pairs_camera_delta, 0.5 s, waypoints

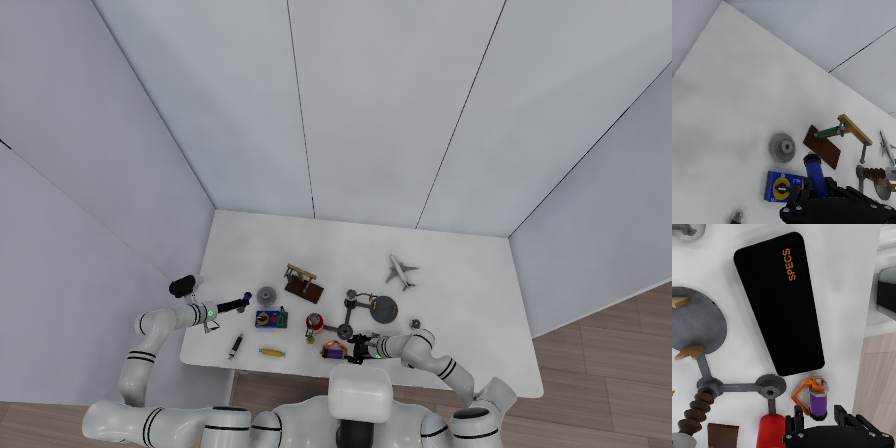R 46 403 1221, -51 29 81, -21 87 -45, 45. L -294 250 1193, 43 4 90, 85 -34 -39, 21. Camera 1349, -1 -46 -89

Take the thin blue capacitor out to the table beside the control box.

R: position x=-25 y=+17 z=+15 rotation rx=+0.4 ry=-3.5 rz=-4.7 grip=+1 | L: position x=-42 y=+35 z=+79 rotation rx=+26.3 ry=-9.3 rz=+18.5 grip=-21
